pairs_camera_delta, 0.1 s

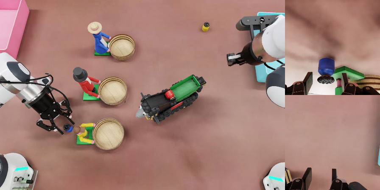R 332 -115 763, -5 8 100, 99 -10 5, 36. L -309 130 879, 53 73 44, 72 -66 22, 49. Camera 896, -2 -36 -93

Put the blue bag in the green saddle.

R: position x=+39 y=-19 z=+18 rotation rx=-3.5 ry=+2.6 rz=+5.0 grip=-1 | L: position x=-3 y=+5 z=+15 rotation rx=+0.4 ry=-1.6 rz=+1.6 grip=-1
